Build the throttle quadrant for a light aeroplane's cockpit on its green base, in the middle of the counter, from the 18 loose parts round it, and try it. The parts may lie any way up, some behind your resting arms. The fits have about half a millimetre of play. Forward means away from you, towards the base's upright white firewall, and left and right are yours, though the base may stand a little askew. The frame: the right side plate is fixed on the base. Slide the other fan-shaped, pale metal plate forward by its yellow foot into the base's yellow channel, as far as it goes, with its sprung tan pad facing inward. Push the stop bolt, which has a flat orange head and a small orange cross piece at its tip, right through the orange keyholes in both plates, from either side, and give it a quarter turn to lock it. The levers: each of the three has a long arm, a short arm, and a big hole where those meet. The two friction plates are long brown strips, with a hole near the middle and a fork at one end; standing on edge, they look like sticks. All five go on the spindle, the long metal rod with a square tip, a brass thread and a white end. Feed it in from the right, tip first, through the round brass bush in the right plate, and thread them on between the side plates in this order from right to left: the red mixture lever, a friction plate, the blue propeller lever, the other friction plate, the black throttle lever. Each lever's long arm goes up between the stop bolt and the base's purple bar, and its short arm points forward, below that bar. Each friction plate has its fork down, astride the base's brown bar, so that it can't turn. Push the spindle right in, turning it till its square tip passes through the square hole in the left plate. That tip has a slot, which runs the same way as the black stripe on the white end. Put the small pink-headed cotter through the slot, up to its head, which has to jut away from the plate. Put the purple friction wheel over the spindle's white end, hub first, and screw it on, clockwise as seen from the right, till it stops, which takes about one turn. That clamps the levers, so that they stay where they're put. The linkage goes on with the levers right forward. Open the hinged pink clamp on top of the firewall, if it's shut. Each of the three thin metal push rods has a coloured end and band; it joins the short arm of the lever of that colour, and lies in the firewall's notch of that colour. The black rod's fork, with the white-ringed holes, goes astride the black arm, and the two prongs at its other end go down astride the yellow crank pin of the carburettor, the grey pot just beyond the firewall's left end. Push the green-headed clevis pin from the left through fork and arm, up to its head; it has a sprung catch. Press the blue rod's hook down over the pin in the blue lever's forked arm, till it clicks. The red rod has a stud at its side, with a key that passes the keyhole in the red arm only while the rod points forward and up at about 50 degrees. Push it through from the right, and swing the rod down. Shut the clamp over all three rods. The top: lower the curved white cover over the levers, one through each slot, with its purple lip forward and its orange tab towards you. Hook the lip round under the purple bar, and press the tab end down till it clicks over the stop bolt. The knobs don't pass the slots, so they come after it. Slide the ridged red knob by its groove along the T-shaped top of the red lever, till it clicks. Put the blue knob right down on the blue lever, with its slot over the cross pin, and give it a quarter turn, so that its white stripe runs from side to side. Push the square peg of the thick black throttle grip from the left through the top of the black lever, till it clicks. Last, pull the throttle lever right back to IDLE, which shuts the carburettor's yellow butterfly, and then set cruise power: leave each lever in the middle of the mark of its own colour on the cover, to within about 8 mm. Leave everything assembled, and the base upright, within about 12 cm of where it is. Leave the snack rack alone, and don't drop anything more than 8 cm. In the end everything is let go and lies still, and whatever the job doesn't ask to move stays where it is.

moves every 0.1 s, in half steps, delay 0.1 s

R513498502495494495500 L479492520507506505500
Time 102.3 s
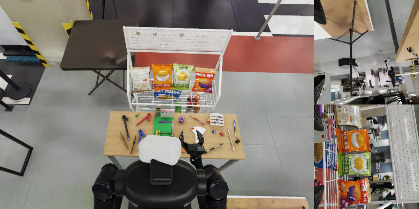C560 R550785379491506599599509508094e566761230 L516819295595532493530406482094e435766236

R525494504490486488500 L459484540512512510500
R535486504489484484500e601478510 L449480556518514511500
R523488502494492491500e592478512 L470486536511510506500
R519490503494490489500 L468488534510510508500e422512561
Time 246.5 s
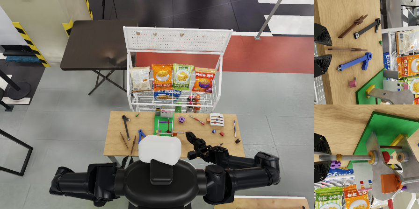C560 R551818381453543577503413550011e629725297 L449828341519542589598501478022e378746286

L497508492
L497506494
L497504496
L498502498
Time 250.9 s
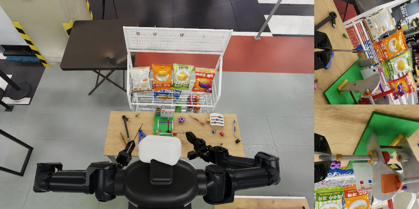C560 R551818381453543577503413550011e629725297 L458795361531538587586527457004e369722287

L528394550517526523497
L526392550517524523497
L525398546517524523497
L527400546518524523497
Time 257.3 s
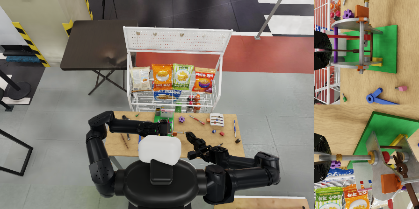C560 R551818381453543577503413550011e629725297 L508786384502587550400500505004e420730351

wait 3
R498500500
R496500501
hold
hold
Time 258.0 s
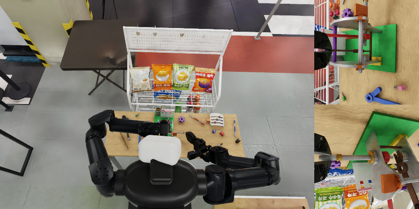C560 R550818381453543577502413550011e629725297 L508786384502587550400499504004e420728351

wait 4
L500510500
L500520500502498502497
L500524500
L502524498e505488505
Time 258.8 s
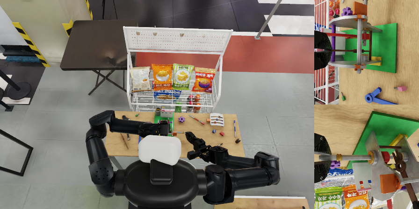C560 R550818381453543577502413550011e629725297 L508789384501586551400499504004e420728351

L500518500502500500497e505480507
L498508502
L500508500
L502510500502500502497
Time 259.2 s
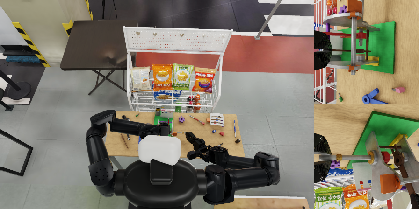C560 R550818381453543577502413550011e629725297 L508792384501586551400499504004e421727352

L502514500e509488506
L500514500e510482508
L498506500
hold
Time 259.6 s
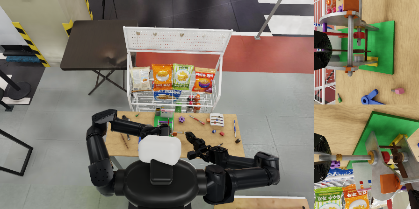C560 R550818381453543577502413550011e629725297 L508794384500585552400498503004e422725353

hold
hold
R494500499
R488500500
R490500500
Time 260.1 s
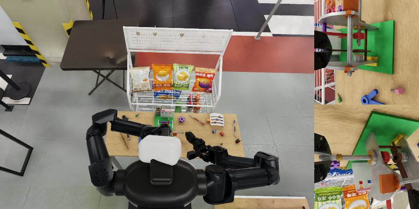C560 R549818381453543577502413550011e629726298 L508794384500585552400498503004e422725353

R492500499
R488500500
R490500500
R490500500
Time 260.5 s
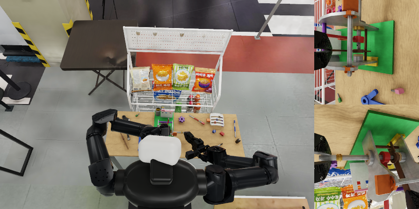C560 R547818382453543577502413550011e628727299 L508794384500585552400498503004e422725353

R486500499
R487500498
R487500498
R486500499
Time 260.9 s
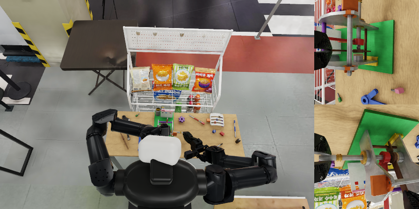C560 R545818382453543577502413549011e628728300 L508794384500585552400498503004e422725353

R489500498
R496498499
hold
hold
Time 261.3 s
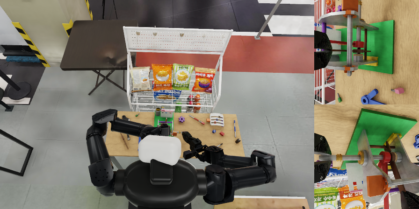C560 R544818382453543577502413550011e628729300 L508794384500585552400498503004e422725353

hold
L500500500500500500514
L500500500500500500510
L500500500500500500508
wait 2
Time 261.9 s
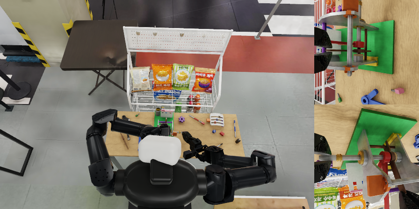C560 R544818382453543577502413550011e628729300 L508794384500585552400498503012e422725353

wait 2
R498500498 L500494500
R496500499 L500488502
R494500499 L500486502
R494500499 L498486500
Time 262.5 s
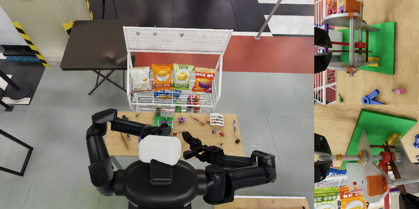C560 R544818382453543577502413550011e628729300 L508793384500585552400498503013e422724353

R492500499 L498486498e503468508
R492500499 L498486500e506464509
R492500499 L496486503
R494500499 L498490500
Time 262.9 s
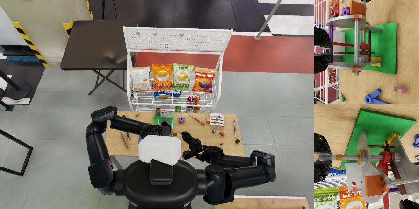C560 R543818382453543577502413550011e627729301 L508789384500585552400498503013e422719354

R494500499 L498488498
R492500499 L498486500e503474506
R492500499 L498486500e505468505
R492500499 L496486501
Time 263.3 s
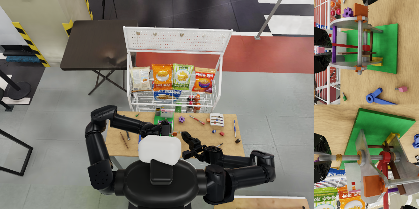C560 R543818382453543577502413549011e627729301 L508787384500585552400498503013e422716355

R492500499 L498488500
R492500499 L498488500
R492500499 L496486501
R492500499 L496488501e505470503
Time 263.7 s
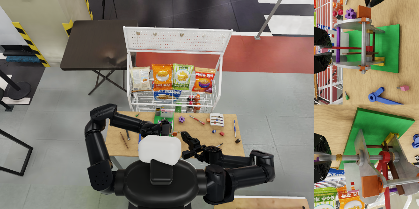C560 R542818382453543577502413549011e627730301 L508784384500585552400498504013e423713355

R490500500 L496494501e507470503
R484500499
R488500500 L498502498
R494500499
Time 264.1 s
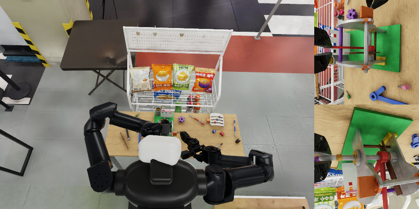C560 R540818382453543577502413549011e627731302 L508783385500585552400498503013e423709355

hold
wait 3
R502500500
R510500498
R510500500
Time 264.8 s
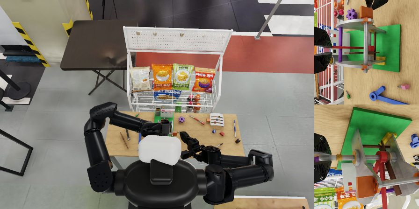C560 R540818382453543577502413550011e626731302 L508783384500585552400498503013e423709355

R512502500
R514502499 Le506482501
R516502501 Le507480503
R516502501
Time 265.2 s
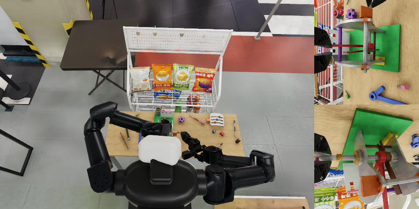C560 R542818382452543577503413550011e627730301 L508783385500585552400498503013e423707355

R518502501
R516502501
R518502501
R521502502
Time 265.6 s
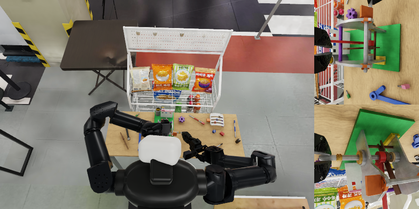C560 R544817381452543577503413550011e628728300 L508783385500585552400498503013e424706356

R519502503 Le506486501
R519502503 Le506484501
R521502502
R519502503
